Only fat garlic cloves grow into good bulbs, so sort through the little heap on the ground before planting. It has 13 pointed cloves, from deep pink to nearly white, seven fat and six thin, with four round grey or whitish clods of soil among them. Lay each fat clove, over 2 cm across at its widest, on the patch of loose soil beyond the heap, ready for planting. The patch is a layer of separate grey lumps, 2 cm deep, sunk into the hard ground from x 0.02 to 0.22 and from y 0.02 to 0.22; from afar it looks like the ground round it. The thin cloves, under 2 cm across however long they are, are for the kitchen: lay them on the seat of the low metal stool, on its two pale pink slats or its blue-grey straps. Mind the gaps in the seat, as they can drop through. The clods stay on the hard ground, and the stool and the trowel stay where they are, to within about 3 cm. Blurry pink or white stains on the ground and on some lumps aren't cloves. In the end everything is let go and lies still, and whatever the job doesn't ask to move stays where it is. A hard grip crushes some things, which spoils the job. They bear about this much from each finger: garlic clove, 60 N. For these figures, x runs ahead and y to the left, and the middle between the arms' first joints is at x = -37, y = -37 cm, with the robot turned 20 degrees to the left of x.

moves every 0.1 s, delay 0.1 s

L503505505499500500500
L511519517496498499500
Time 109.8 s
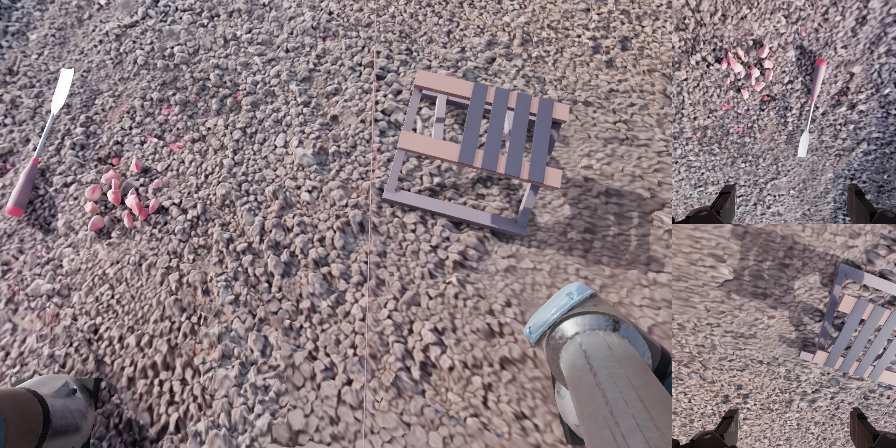C570 R632589335496588547400499494088 L365584323500587550400502497088

L524542535491497497500
L538571552485494496500
L551600565479492495500
L543586553482493496500
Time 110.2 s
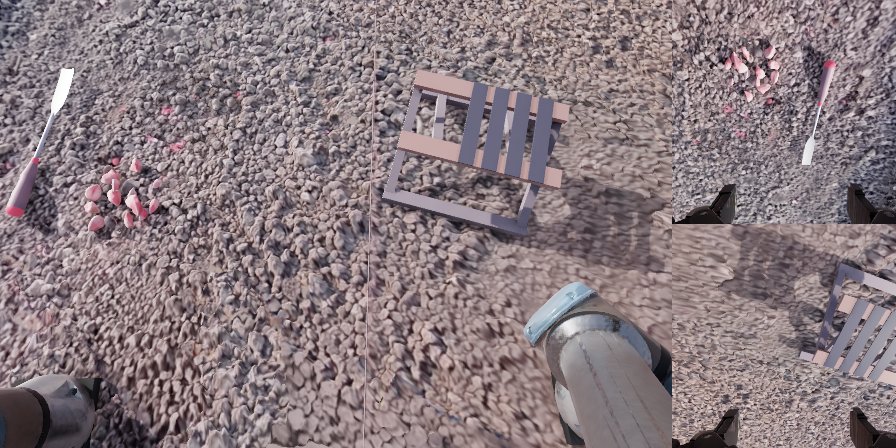C570 R632589335496588547400499494088 L371595332501590543400504494088

L549606552479492496500
L552623547477490497500
L542602535482492497500
L545618530480490498500
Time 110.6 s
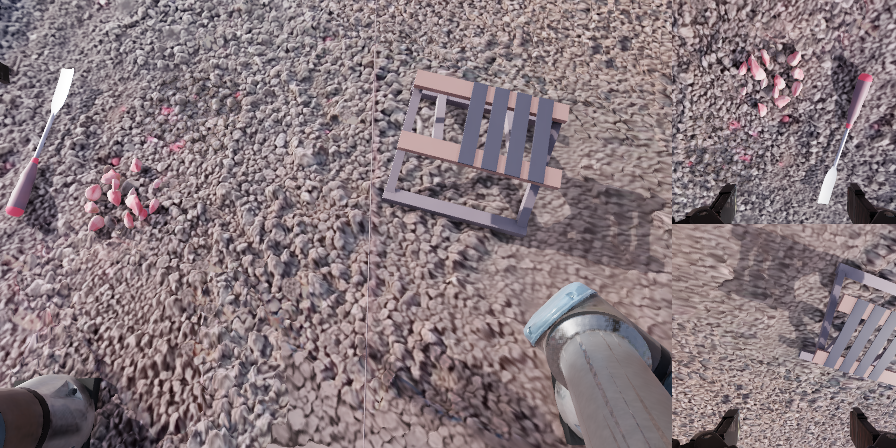C570 R632589335496588547400499494088 L382621345502597526401506486088

L544625521479489499500
L534600514483491500500
L532602507483491501500
L527593501485492501500
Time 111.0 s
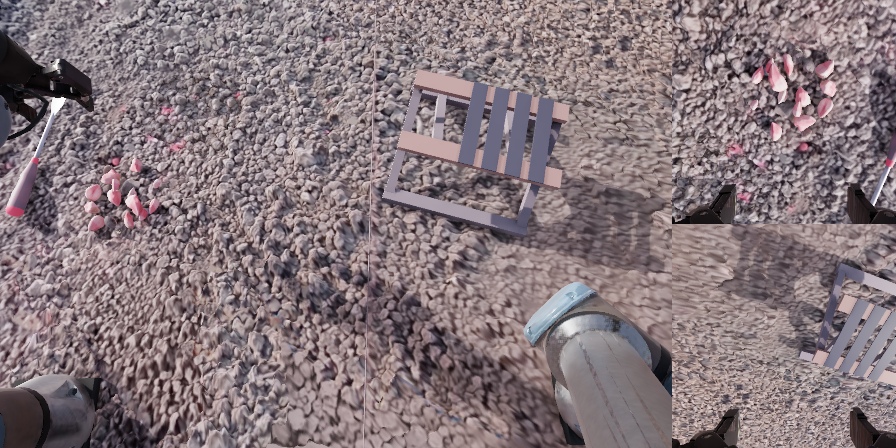C570 R632589335496588547400499494088 L392648350501599511403504477088

L521577498487493501500
L515555497491495501500
L509534498494497501500
L505519498497499501500
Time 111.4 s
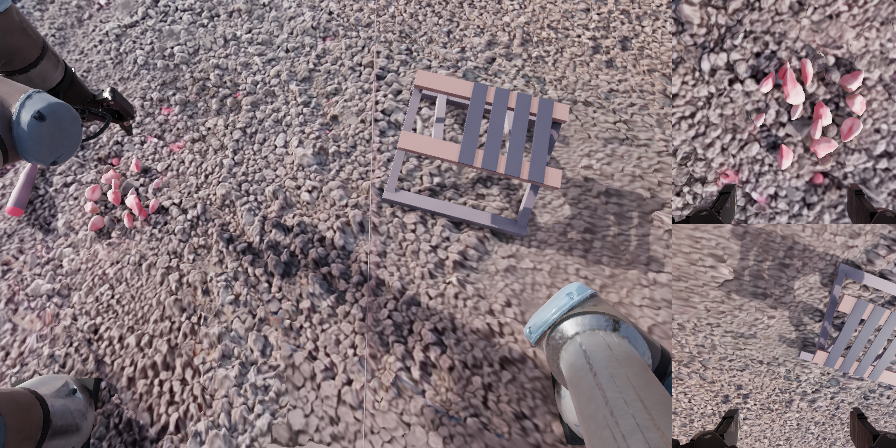C570 R632589335496588547400499494088 L396665350500600501404501472088

L502509499
L501505499
L500503500
hold
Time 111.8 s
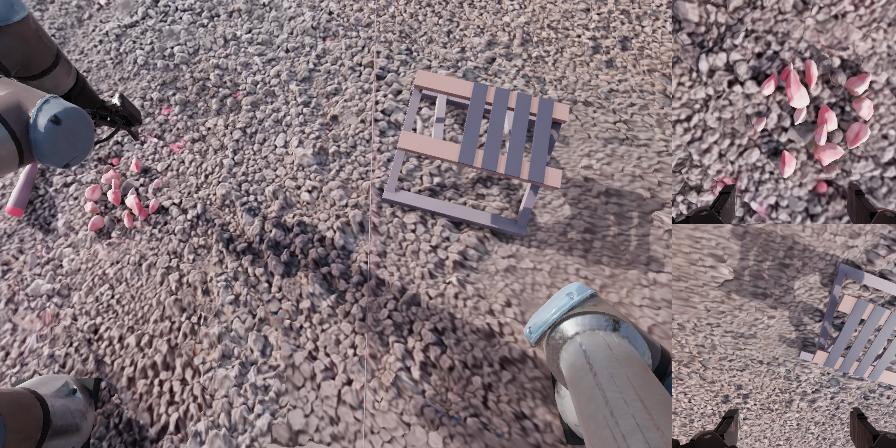C570 R632589335496588547400499494088 L397667350500600500404500472088

hold
hold
hold
hold
L500504500500502500460
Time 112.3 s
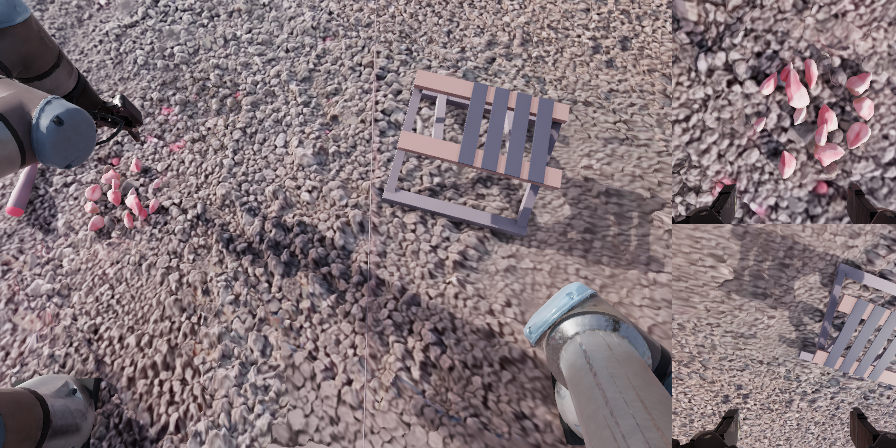C570 R632589335496588547400499494088 L397667350500600500404500472088

L500509500500505500460
L500514500500507500460
L500518500500509500490
L500520500500510500460
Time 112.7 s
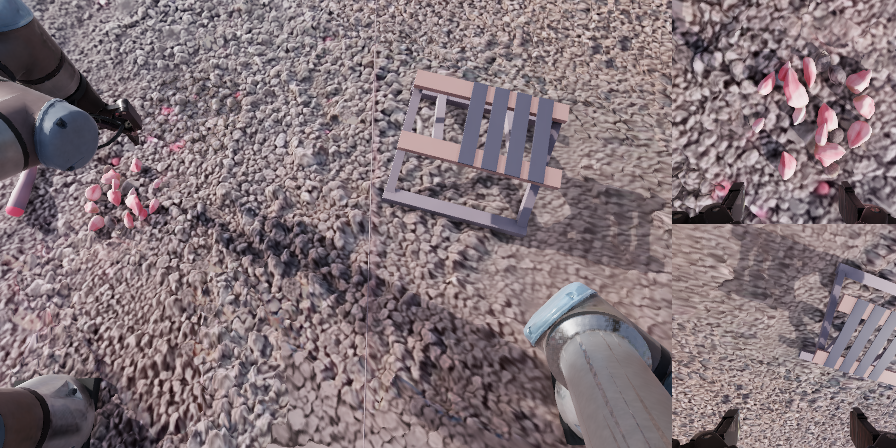C570 R632589335496588547400499494088 L397670350500600500403500476055

L500521500500511500471
L501521500500511500485
L501521500500511500485
L501521500500511500492
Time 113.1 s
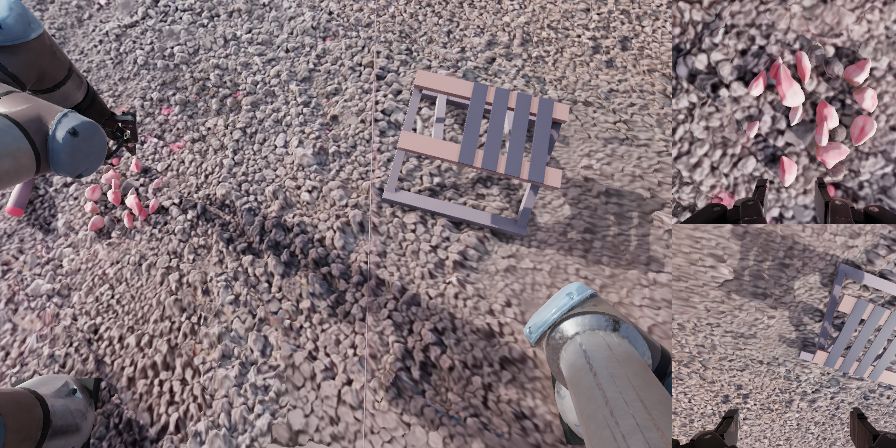C570 R632589335496588547400499494088 L397675350500600500401500484034

L500521500500511500500
L500520500500508500500
L500520500500505500500
L500519500
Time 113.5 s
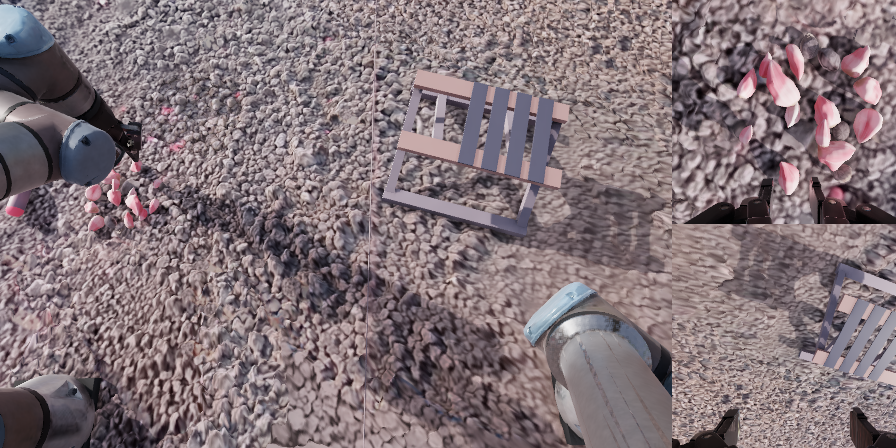C570 R632589335496588547400499494088 L397680350500600500400500492032

L500519500
L500518500
L500518500
L500516500
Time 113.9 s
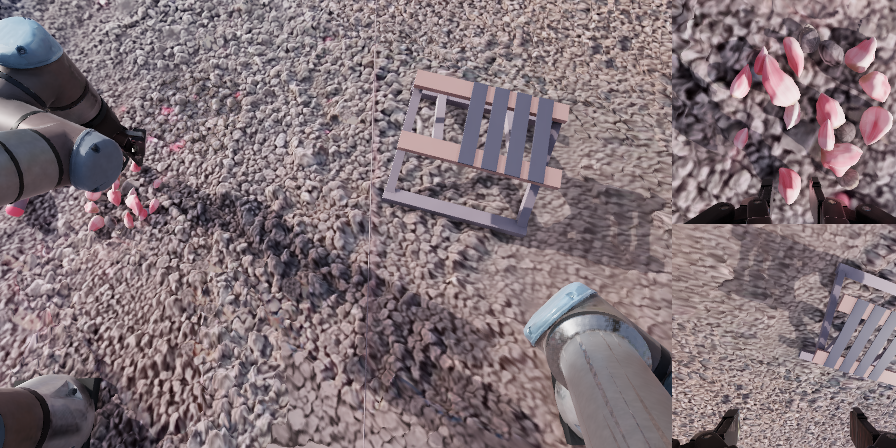C570 R632589335496588547400499494088 L397684350500600500400500493032

L500515500
L500511500
L500509500
L500506500
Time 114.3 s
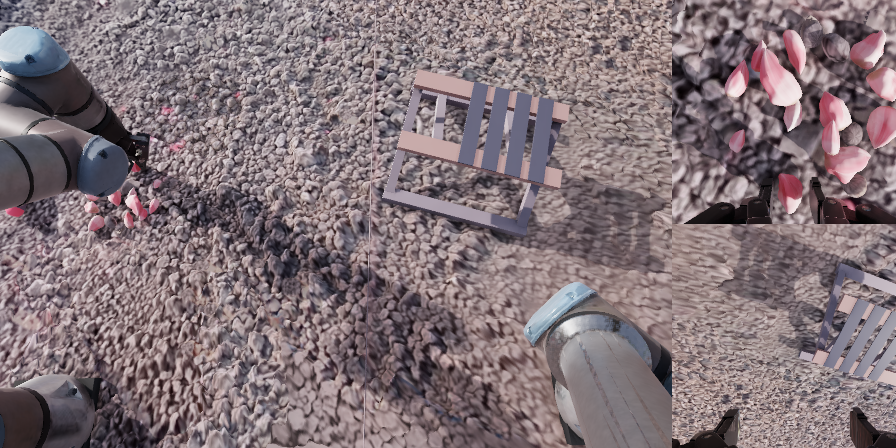C570 R632589335496588547400499494088 L397687350500600500400500493032

L500504500
L500503500500501500468
L500502500500501500468
L500501500500500500468
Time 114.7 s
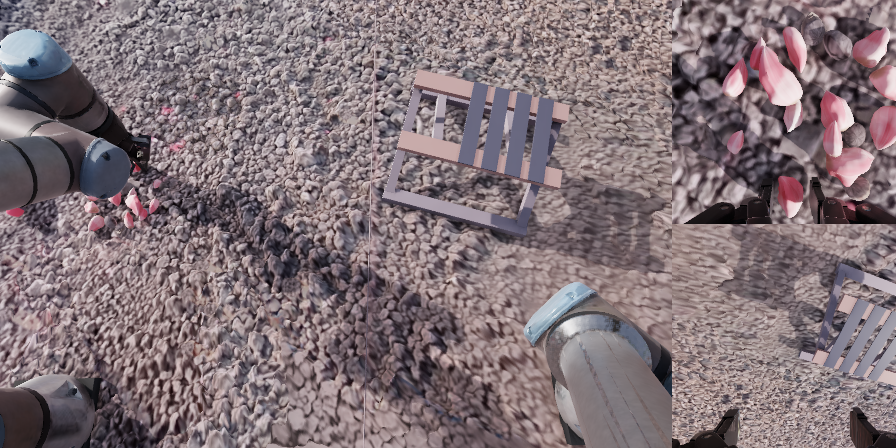C570 R632589335496588547400499494088 L397688350500600500400500493032

hold
L500500500500500500478
L500499500500500500479
L500499500500500500479
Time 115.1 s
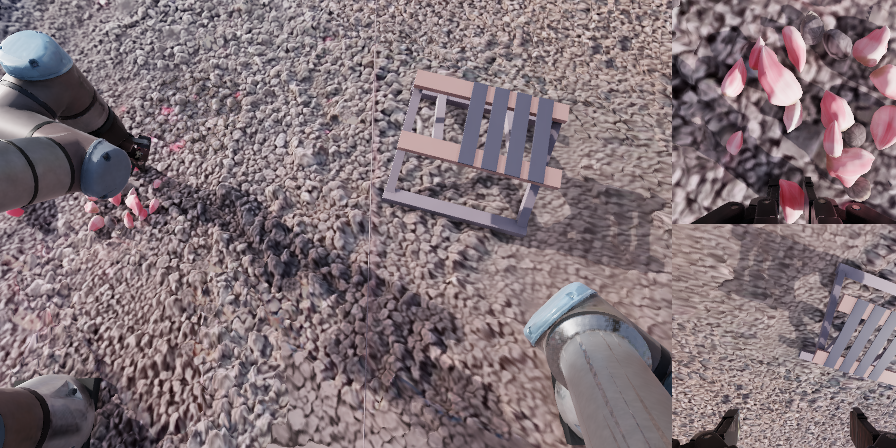C570 R632589335496588547400499494088 L397689350499600500400499493021

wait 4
L500496500
L500493500
L500489500
L501485501
L501482501
L501481501
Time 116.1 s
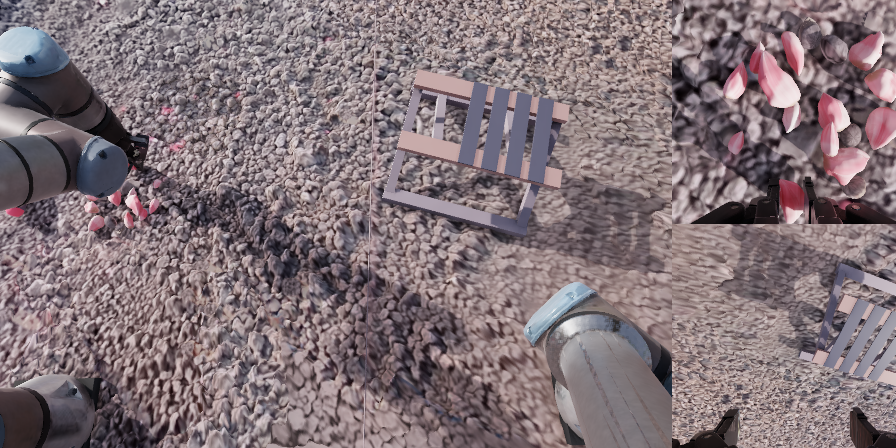C570 R632589335496588547400499494088 L397686350499600500400499493021

L501480501
L500480501
L500479501
L500479501
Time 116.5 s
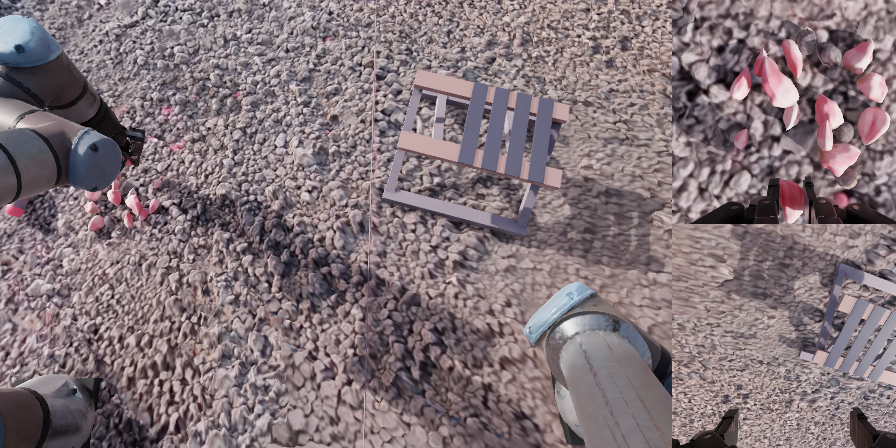C570 R632589335496588547400499494088 L397681350499600500400499493021

L500484501
L500489501
L500494501
L500497500
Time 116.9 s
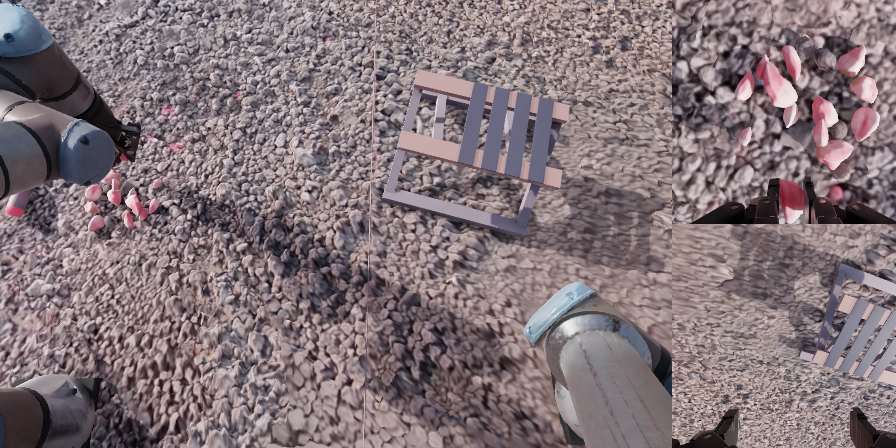C570 R632589335496588547400499494088 L397677350499600500400499493021

hold
hold
hold
hold
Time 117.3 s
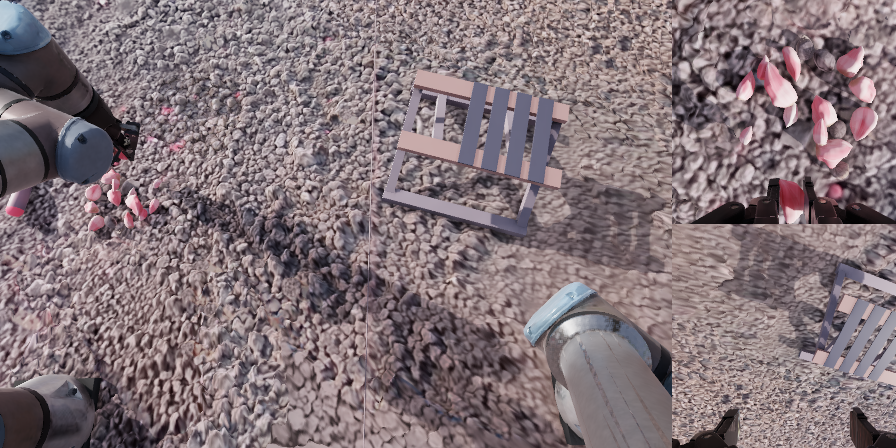C570 R632589335496588547400499494088 L397677350500600500400500493021

hold
L503501506
L510500523500502500490
L521500547500504500490
L532501573500507500490
L542504595500509500490
L548509609499511500490
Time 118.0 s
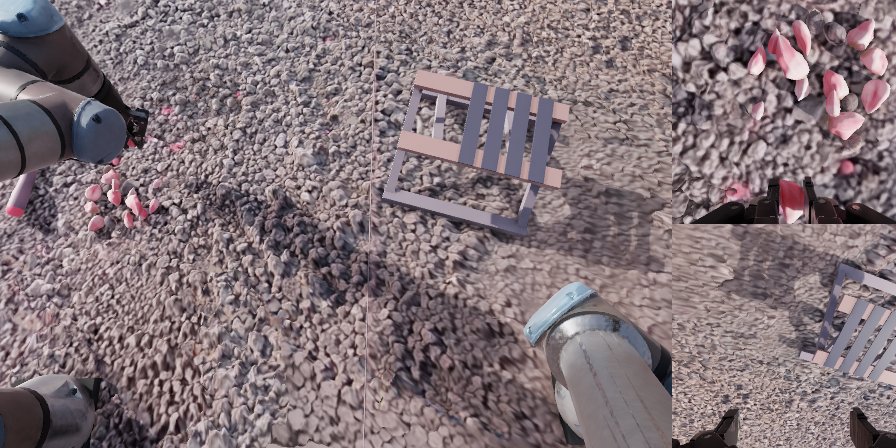C570 R632589335496588547400499494088 L402677363500600500400500497021

L550515613499511500490
L548519608499511500490
L541521593500510500490
L532519570500507500490
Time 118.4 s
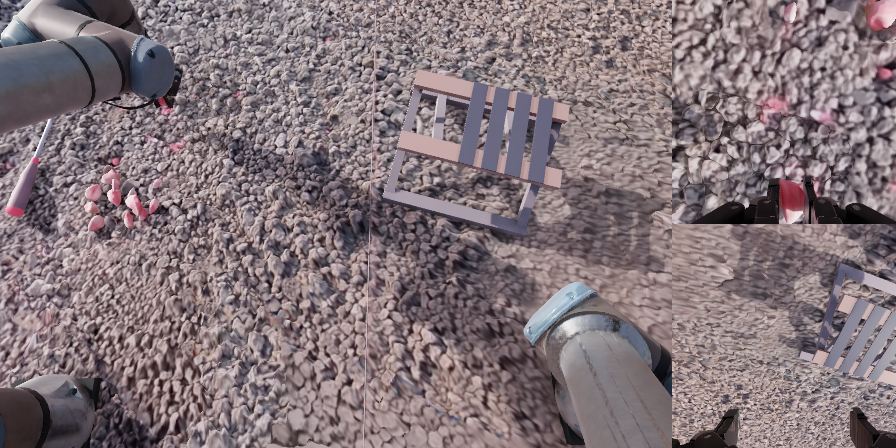C570 R632589335496588547400499494088 L414680389500600500400500507021

L521514546500505500490
L512510526
L506506513
L503504506
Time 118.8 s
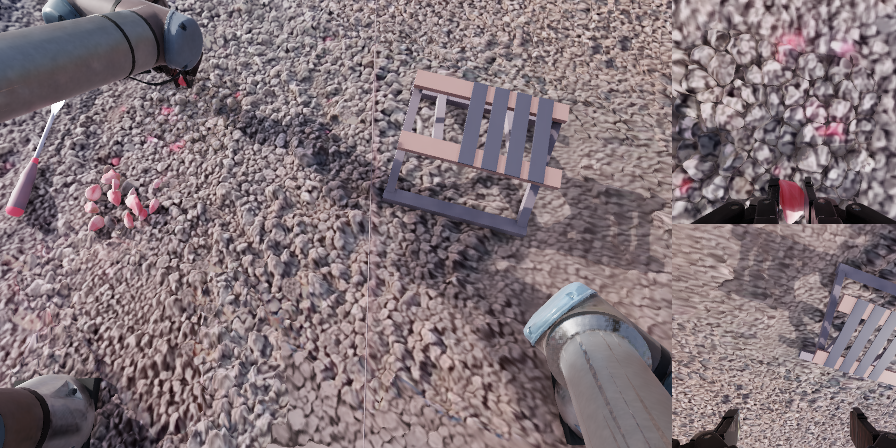C570 R632589335496588547400499494088 L418683400500600500401500510021

L502502502
L501502501
hold
hold
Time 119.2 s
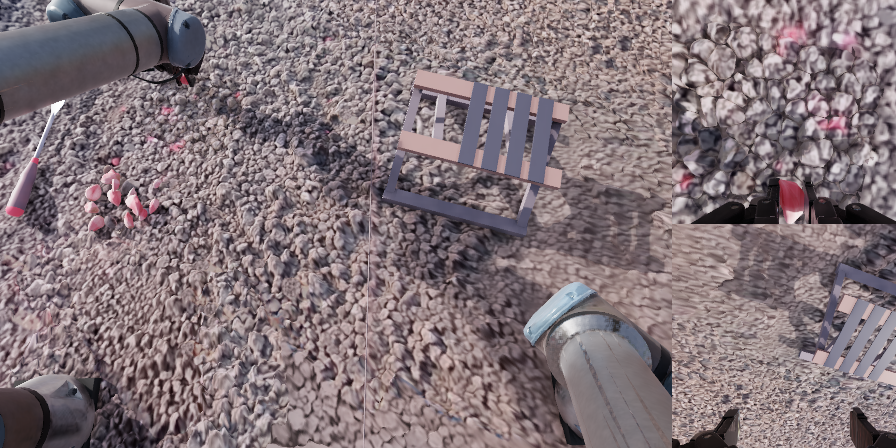C570 R632589335496588547400499494088 L419683401500600500401500511021

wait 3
L500504500
L500509500
L500513500
L500516499
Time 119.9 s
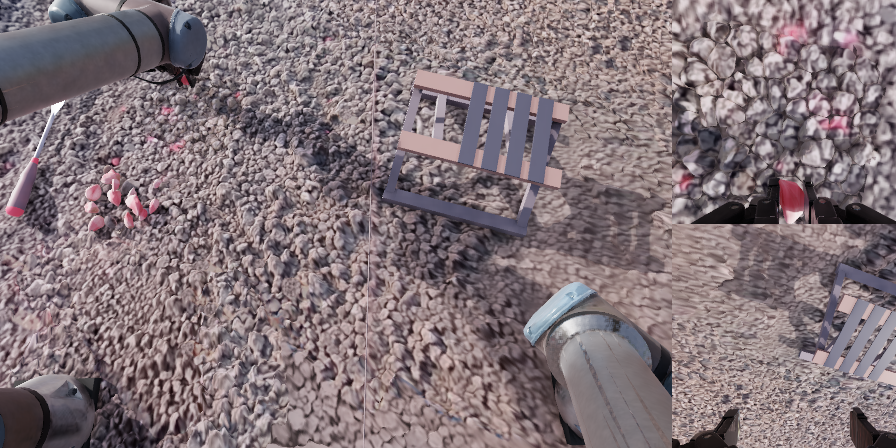C570 R632589335496588547400499494088 L419684401500600500401500511021

L499514499
L499512499
L499510499
L499508499
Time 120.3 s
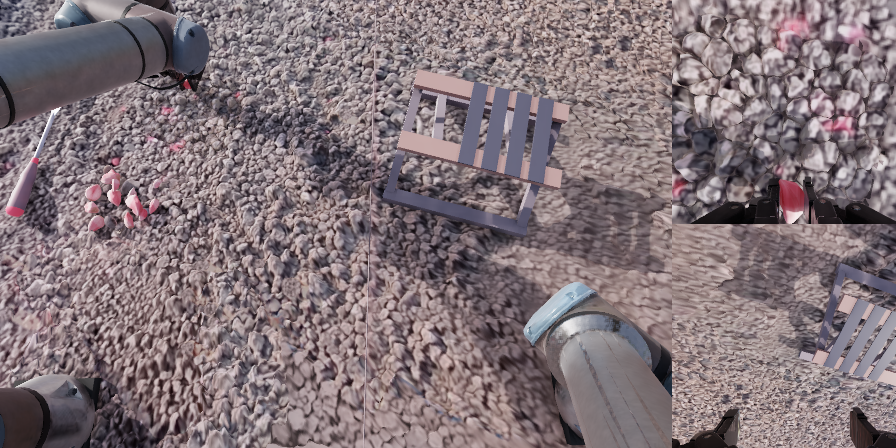C570 R632589335496588547400499494088 L419688401500600500401500511021

L499506499
L500504500500500500514
L500503500500500500511
L500500500500500500511
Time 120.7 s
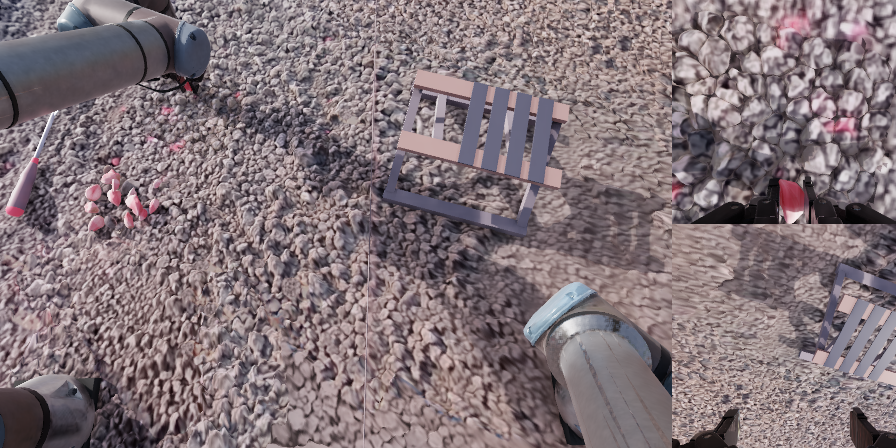C570 R632589335496588547400499494088 L419689401500600500401500511021

L500498500500500500511
L499493500500500500510
L499489500
L500485500
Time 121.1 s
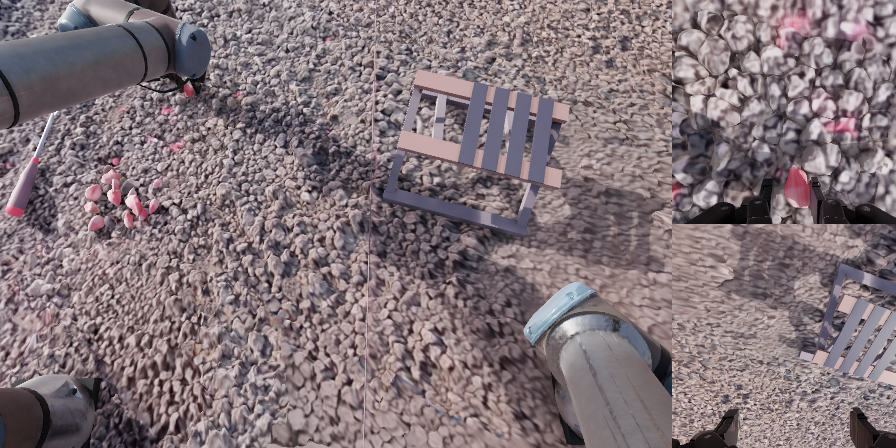C570 R632589335496588547400499494088 L419689401500600500401500511032

L500480501
L500478501
L500478501
L500482501
